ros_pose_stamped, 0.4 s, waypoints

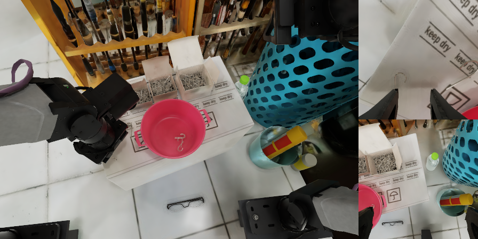R 278 -258 310, 49 -2 -87, -1 -100 1, 90. L 202 105 40, 12 -1 -99, 79 -60 10, 31. Camera 25 -19 539, 42 -10 -90, -11 -99 6
right_pose: {position: {x: 0.2780, y: -0.2582, z: 0.3100}, orientation: {x: 0.968, y: -0.002, z: 0.253, w: 0.007}}
right_gripper: {position: 0.0896}
left_pose: {position: {x: 0.2022, y: 0.1048, z: 0.0396}, orientation: {x: 0.894, y: 0.444, z: 0.049, w: 0.031}}
left_gripper: {position: 0.0311}

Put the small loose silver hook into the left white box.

left_pose: {position: {x: 0.1902, y: 0.1198, z: 0.0071}, orientation: {x: 0.894, y: 0.445, z: 0.038, w: -0.036}}
left_gripper: {position: 0.0310}
